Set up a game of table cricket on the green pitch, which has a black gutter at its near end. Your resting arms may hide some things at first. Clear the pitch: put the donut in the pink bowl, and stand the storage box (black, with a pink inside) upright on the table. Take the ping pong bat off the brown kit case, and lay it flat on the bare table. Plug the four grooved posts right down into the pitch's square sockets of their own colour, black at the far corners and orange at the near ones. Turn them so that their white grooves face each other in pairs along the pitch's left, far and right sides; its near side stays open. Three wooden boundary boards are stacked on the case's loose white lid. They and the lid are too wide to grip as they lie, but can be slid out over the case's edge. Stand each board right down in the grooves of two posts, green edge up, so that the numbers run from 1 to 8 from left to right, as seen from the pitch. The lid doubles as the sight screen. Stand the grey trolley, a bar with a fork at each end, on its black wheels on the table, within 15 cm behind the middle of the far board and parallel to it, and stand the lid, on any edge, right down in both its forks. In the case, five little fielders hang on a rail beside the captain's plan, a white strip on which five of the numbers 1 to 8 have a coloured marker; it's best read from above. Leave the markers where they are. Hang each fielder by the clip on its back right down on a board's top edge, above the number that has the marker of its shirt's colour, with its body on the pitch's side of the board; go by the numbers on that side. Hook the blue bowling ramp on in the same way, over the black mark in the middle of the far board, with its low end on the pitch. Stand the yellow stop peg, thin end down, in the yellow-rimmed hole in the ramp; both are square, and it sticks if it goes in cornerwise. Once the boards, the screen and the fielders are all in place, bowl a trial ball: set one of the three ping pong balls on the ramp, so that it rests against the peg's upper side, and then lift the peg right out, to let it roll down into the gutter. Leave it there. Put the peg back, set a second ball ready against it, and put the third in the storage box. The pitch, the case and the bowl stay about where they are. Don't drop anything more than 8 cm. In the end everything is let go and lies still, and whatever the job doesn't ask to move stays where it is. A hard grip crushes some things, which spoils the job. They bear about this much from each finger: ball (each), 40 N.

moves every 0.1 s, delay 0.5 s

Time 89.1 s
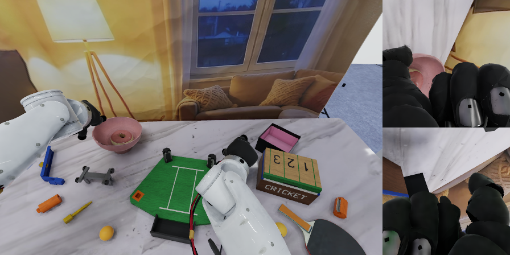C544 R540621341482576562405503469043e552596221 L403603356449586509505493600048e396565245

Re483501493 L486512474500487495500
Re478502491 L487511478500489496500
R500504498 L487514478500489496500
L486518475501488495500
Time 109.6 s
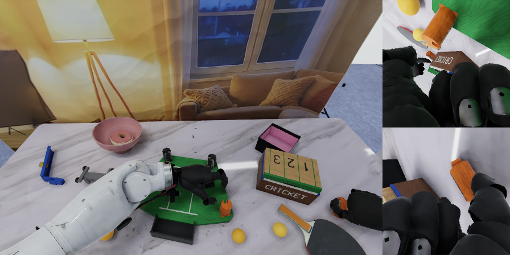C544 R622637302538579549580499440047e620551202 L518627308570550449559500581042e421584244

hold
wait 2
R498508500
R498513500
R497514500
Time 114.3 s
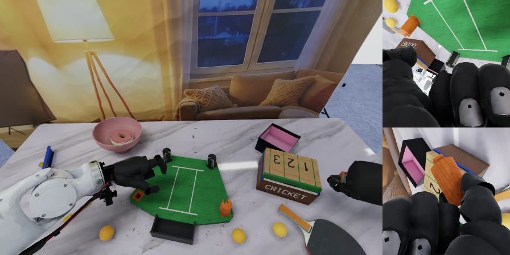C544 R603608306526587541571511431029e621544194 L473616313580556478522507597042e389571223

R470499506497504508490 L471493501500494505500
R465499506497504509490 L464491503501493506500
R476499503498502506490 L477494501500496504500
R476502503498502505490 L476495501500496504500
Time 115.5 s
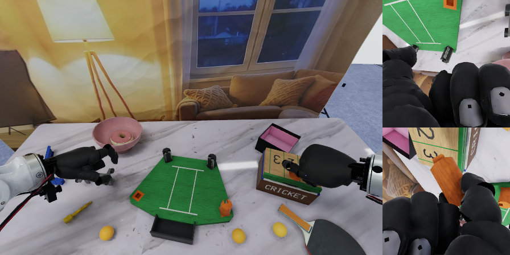C544 R570604312501596528552524418029e621547204 L438607316571570498496507600042e374548213

R470506505497502508490 L470494502501497506500
R464509505496502510490 L464491503501496507500
R476505504497502506490 L477495501500497505500
R475505503497502506490 L491498500
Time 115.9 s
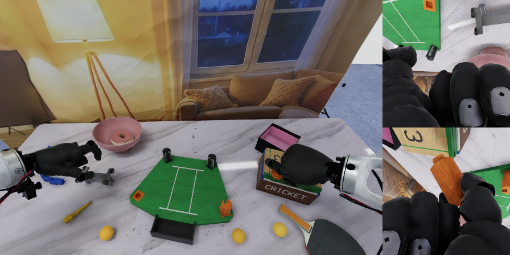C544 R560607314492597524546525415029e617558207 L426604318565576502490506599042e372540212

R469507504496502508490
R463509504495502509490
R478505503498501506490
R477505502498501506490
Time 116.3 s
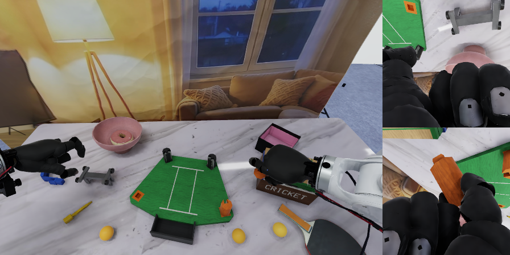C544 R549610316483597520540525412029e611567210 L415601319559581506484504599042e371533211

R471508503496502507490
R462509502495501508490
R477505502497501505490
R477505502497501506490
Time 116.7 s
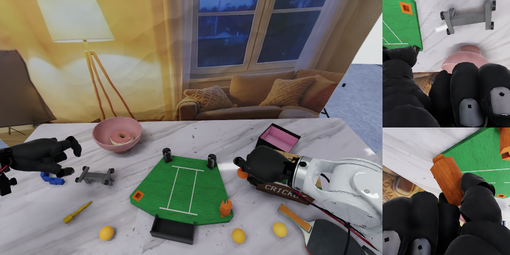C544 R537612317474595516535525410029e605575213 L414601319558581506484504599042e370531211

R470508503495501507490
R462510502494501508490
R477505502497501505490
R477505501497500505490
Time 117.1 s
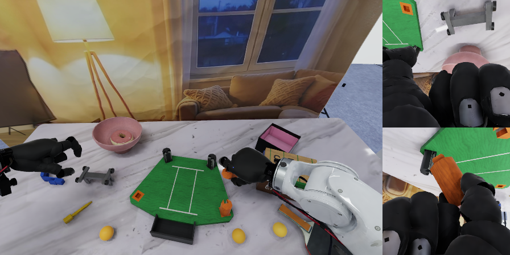C544 R526615318466593512531523408029e598581216 L414601319558581506484504599042e370531211

R470507502496501507490
R462507501495501508490
R477504500497500505490e489505507
R477504500497500505490
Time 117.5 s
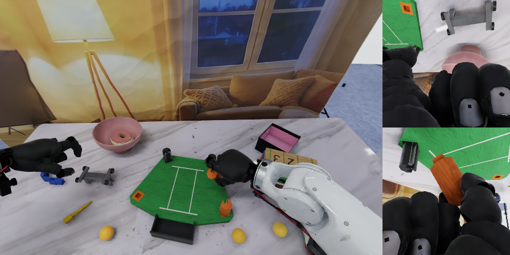C544 R515618319458590507528520406029e591586219 L414601319558581506484504599042e370531211

R471506501496500506490
R462506498495499508490
R476503499497500505490
R477504499496500504490
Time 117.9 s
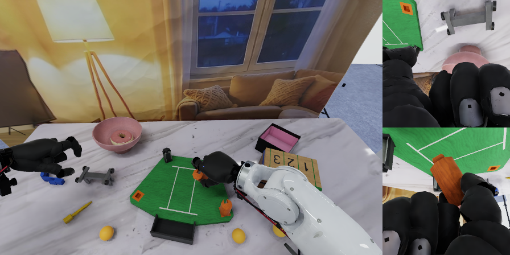C544 R504621320450587503525517405029e584589221 L414601319558581506484504599042e370531211

R470505500495500506490
R462506499495499508490
R476504499497500505490
R477504498497500504490
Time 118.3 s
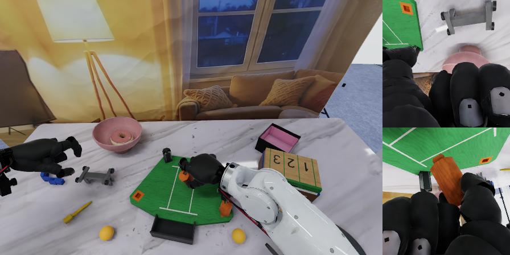C544 R493623320443582498524514404029e577591224 L414601319558581506484504599042e370531211

R469504498496500506490
R461505497495499507490
R477503498496499504490
R477502498496499504490
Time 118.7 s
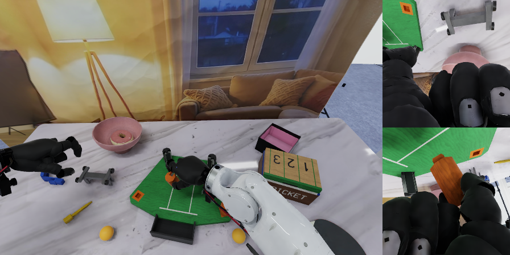C544 R482625320437577493523510403029e569593226 L414601319558581506484504599042e370531211

R471503497496499506490
R467502495496498506490
R476503496497499504490
R483505498498500503490
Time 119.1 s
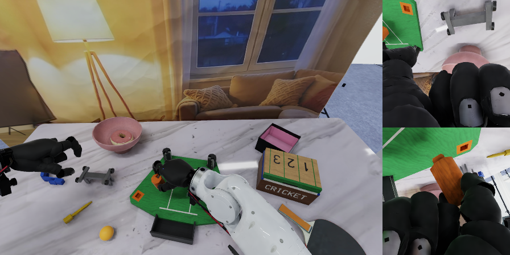C544 R471627319432572489523506403029e561594229 L414601319558581506484504599042e370531211

R486509498498499503490
R489510498
R491508499498500501490
R492506499
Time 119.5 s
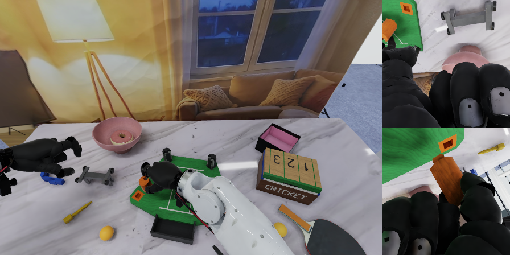C544 R460628318427567485523503403029e555594231 L414601319558581506484504599042e370531211

R493504499499499502490
R494504499
R494505499
R493504498
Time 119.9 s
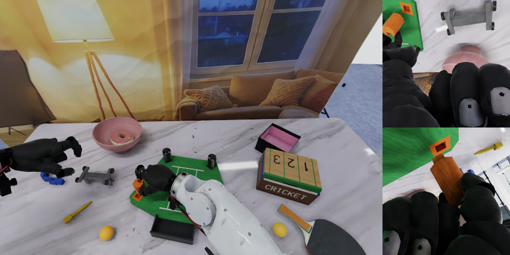C544 R456632318425564483524502403029e551593232 L414601319558581506484504599042e370531211

R495503499499500501490
R497501500
hold
R499498500
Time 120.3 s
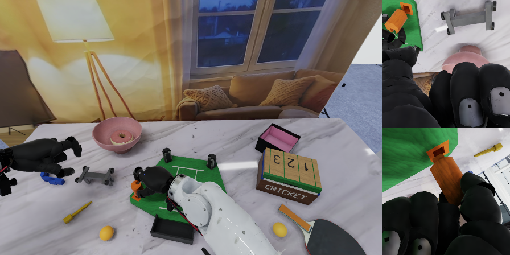C544 R454634318424563482524501403029e549593233 L414601319558581506484504599042e370531211

R499498500
R499498500
hold
hold
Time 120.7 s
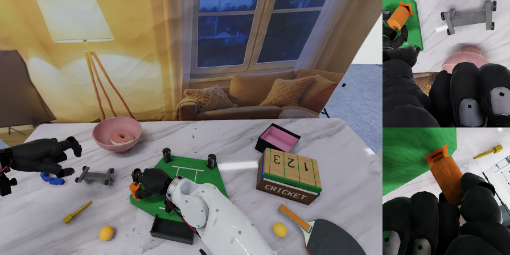C544 R453635317424562481524500403029e548592234 L414601319558581506484504599042e370531211

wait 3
R498501500
R497502500
R498505500
R500507500
R500508499
R500509499
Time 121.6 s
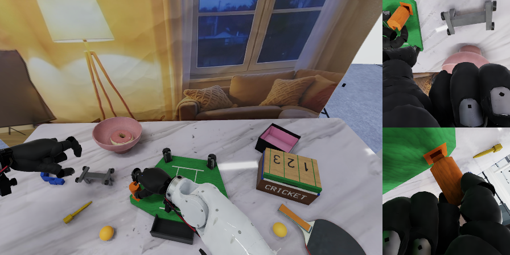C544 R452635317424562481524500403029e547592234 L414601319558581506484504599042e370531211

R500509499
R500509500
R500505500
R500502499
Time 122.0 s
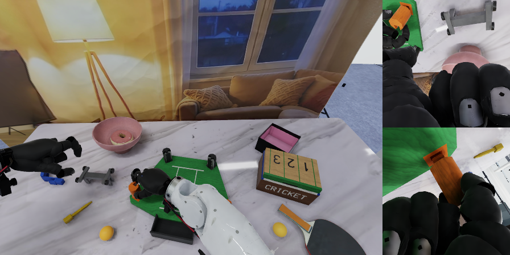C544 R452637318423562481524500403029e547592234 L414601319558581506484504599043e370531211

hold
hold
R500502499
R500502499
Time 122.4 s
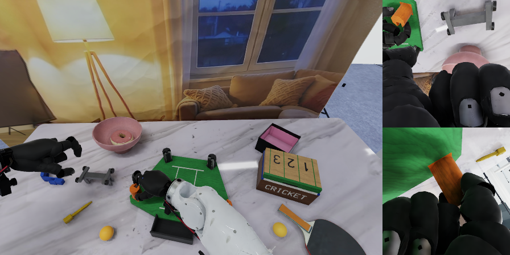C544 R452639318423561481524500403029e546592235 L414601319558581506484504599043e370531211

R500502499
hold
hold
R500501500500500500521
R500501500500500500521
R500501500500500500515
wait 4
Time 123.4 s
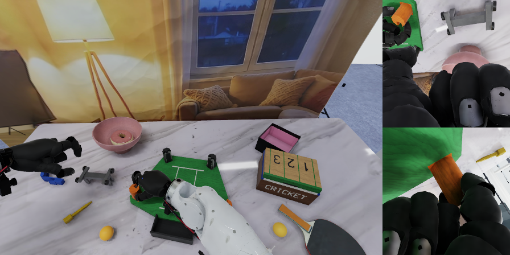C544 R452640317424562481524500403041e546592235 L414601319558581506484504599043e370531211

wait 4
R511490503 L497506500503494497491
R521479505 L494512499506487495491
R519484506 L495516494502491498500
R509480503 L496516493501492497500
R503471500 L493514498505487495500
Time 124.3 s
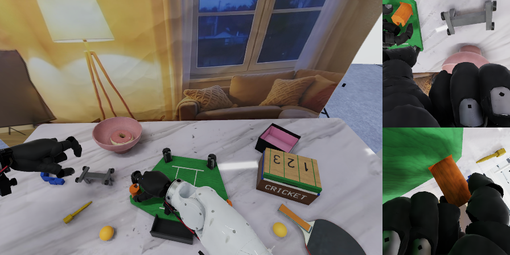C544 R452639317424562481524500403042e547592235 L414601319558581506484504599043e370531211

R502475501 L495514495502491497500
R502490500 L496515495502491497500
R503501499 L493515499506486495500
R503502500 L494521495506485493500
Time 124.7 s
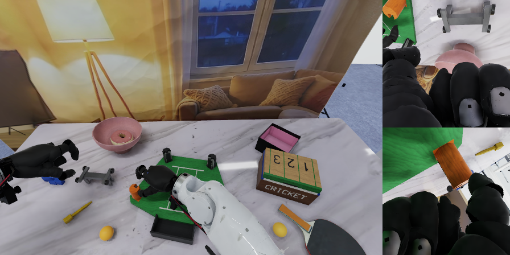C544 R457632318424562480525500403042e551593233 L412603319562576522469498595036e370529211

R502501501 L495521494505484493500
R502501501 L494520495505484494500
L495519496506485494500
L494520497506484493500
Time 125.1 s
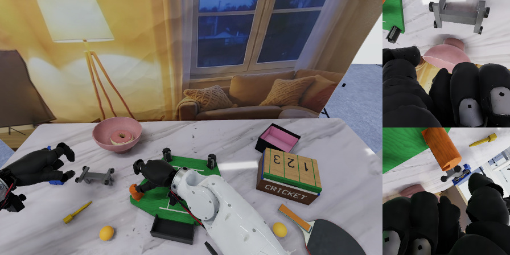C544 R457626319424562481525501403042e552593232 L409608319561570538453493588036e371531210

L493520497506484493500
L494520496506484493500
L493519497506484494500
L494519497506484493500
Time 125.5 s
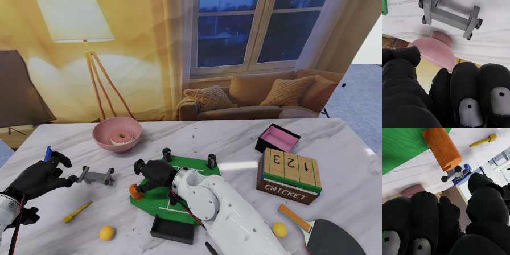C544 R457626319424562481524500403042e552593232 L406614318555560558433490574036e372542208

L493519497506484493500
L493519498506484494500
L493518499506484494500
L493516500507484493500
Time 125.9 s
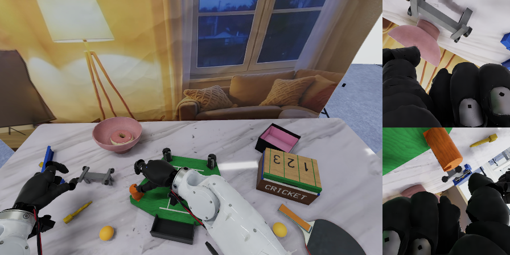C544 R457626319424562481524500403042e552593232 L403620318546549574419490558036e376554205

L493514501507484493500
L496509501504490496500
L499507505502495498500
L498506507502496498500
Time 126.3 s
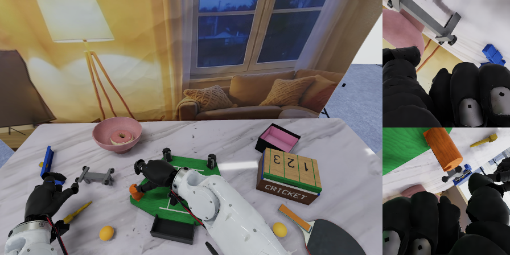C544 R457626319424562481524500403042e552593232 L399628317529537588406494534036e385570203

L500505507502496498500
L500505506502497499500
L500505506502497499500
L500506506501497499500
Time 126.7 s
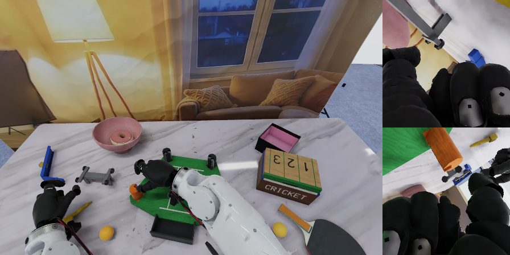C544 R457626319424562481524500403042e552593232 L397632317518530594402498519036e393578202

L501506506501497498500
L501503504
L502501502
Le505503498
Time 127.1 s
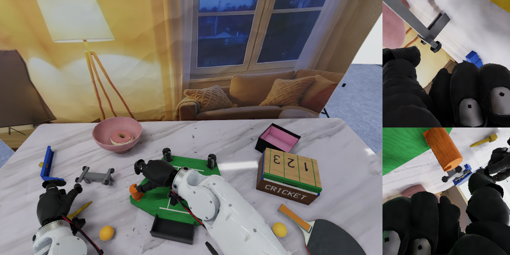C544 R457626319424562481524500403042e552593232 L396635319513527595401500514036e397582205

hold
hold
hold
hold
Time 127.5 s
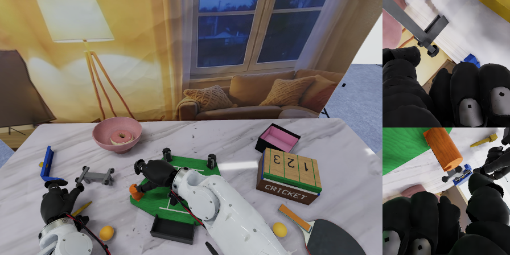C544 R457626319424562481524500403042e552593232 L396636320511526596401501511036e399584206

hold
hold
hold
hold
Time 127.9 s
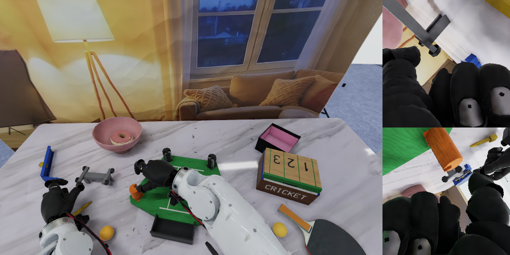C544 R457626319424562481524500403042e552593232 L396636321511526596401501511036e400585206

hold
L500503506
L501505510
L502503512
L502501508
L502501507
L503502507
L503502508501500501500
L502502508
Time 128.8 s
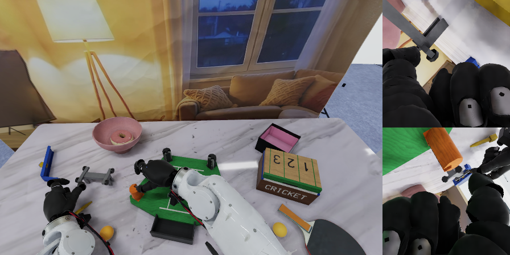C544 R457626319424562481524500403042e552593232 L396638323511526596401501511036e402586208

L502502508
L502501507
L502500504
L502499502
